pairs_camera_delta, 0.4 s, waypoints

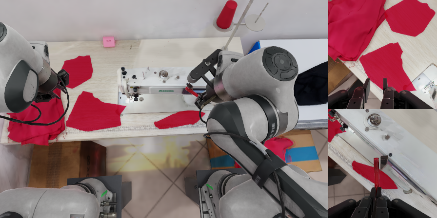R 132 -41 684, -21 11 97, 73 -64 23, 7. L -374 -56 707, -11 24 96, 66 -71 26, 26. Camera 926, 4 -31 -95

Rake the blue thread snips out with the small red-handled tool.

R: position x=+73 y=+6 z=-1 rotation rx=-1.7 ry=+3.2 rz=+6.3 grip=-7 | L: grip=+1
